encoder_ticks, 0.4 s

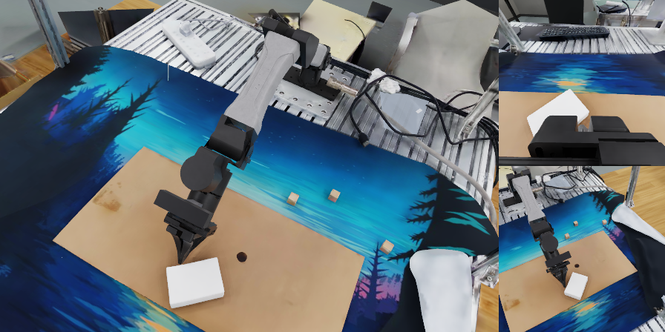R joints 1 147 116 -3 -2 -2, 659 15 25, 82 5 -56, 6 -100 0, 0. Camera 855 199 680, -57 -23 -79, -49 86 10
2058,3722,3368,2009,2026,2027,0

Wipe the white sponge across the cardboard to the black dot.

2053,3751,3416,1994,2022,2027,0
